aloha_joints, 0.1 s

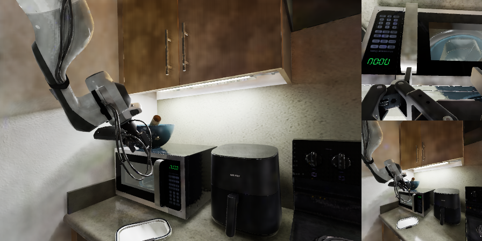R joints -1 1 15 -128 -40 158 59, 630 141 299, 56 -10 -82, 19 98 0, 80. Camera 6 -293 425, 93 37 0, 37 -93 -2
[-0.019, 0.019, 0.257, -2.238, -0.696, 2.755, 1.029, 0.89]

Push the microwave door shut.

[-0.006, -0.073, 0.263, -2.327, -0.619, 2.747, 0.978, 1.00]
